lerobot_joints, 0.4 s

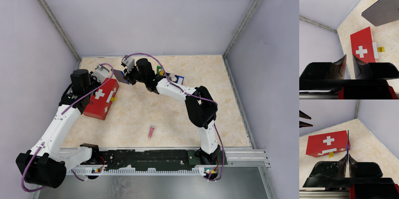R joints 43 119 93 9 -17 -6, 418 146 185, 46 84 -29, 87 -49 0, 4. L joints -9 64 55 -21 -12 39, 351 310 225, 86 7 -50, -30 -73 -61, 21. Camera -107 -19 862, 48 3 -88, 0 -100 -3
{"right_j1.pos": 43.3, "right_j2.pos": 118.9, "right_j3.pos": 92.8, "right_j4.pos": 8.7, "right_j5.pos": -16.6, "right_j6.pos": -6.3, "right_grip.pos": 4, "left_j1.pos": -9.1, "left_j2.pos": 63.8, "left_j3.pos": 54.7, "left_j4.pos": -21.1, "left_j5.pos": -11.8, "left_j6.pos": 38.8, "left_grip.pos": 24}

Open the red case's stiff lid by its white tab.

{"right_j1.pos": 41.3, "right_j2.pos": 118.8, "right_j3.pos": 104.8, "right_j4.pos": -6.4, "right_j5.pos": -11.4, "right_j6.pos": 27.8, "right_grip.pos": 0, "left_j1.pos": -10.5, "left_j2.pos": 63.2, "left_j3.pos": 54.0, "left_j4.pos": -22.4, "left_j5.pos": -13.4, "left_j6.pos": 39.0, "left_grip.pos": 24}
